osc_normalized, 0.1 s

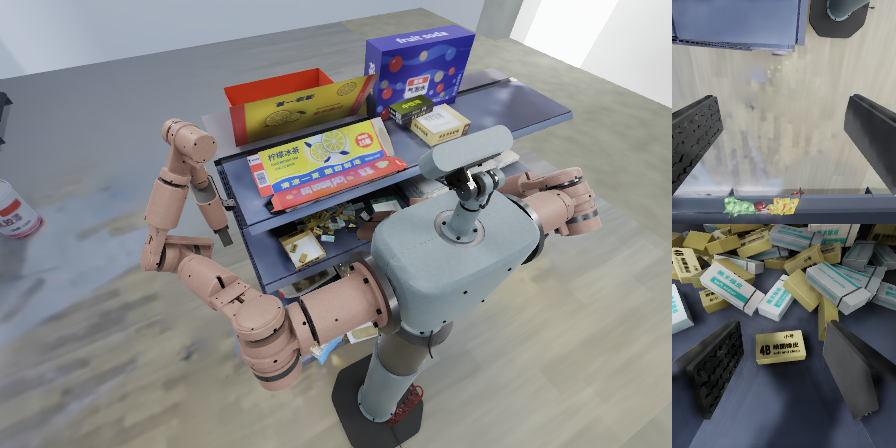R 473 -64 29, 74 33 -59, 42 -91 1, 54. L 423 408 305, -2 -2 -100, -100 -6 2, 82. Camera -227 369 1003, 58 -29 -76, -45 -89 0

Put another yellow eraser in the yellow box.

[0.009, 0.003, -0.022, 0.000, 0.000, 0.000, -0.30, 0.000, 0.000, 0.000, 0.000, 0.000, 0.000, -0.98]
